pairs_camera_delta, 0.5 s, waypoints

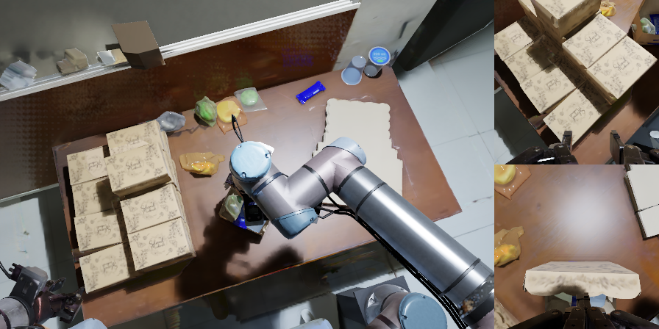R 9 77 958, 1 28 96, 91 40 -12, 0. L -396 277 809, 13 3 99, 91 40 -13, 45. Camera 1146, 0 -30 -95

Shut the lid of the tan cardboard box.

R: position x=+12 y=-22 z=+11 rotation rx=-0.5 ry=-0.3 rz=+0.1 | L: position x=+35 y=-7 z=+13 rotation rx=-0.2 ry=+0.1 rz=+0.2 grip=+1
